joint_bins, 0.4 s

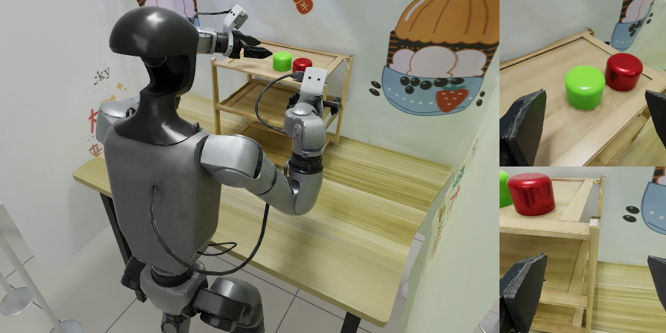R joints -40 -26 -31 -42 72 85 -39, 355 -181 291, 99 7 -15, 7 -100 0, 79. L joints -86 24 -1 5 -31 79 -17, 420 3 361, 71 -67 -23, -69 -73 1, 79. Camera -425 -390 709, 70 36 -62, 45 -89 0

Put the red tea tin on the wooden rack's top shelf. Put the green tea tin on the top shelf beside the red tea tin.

done
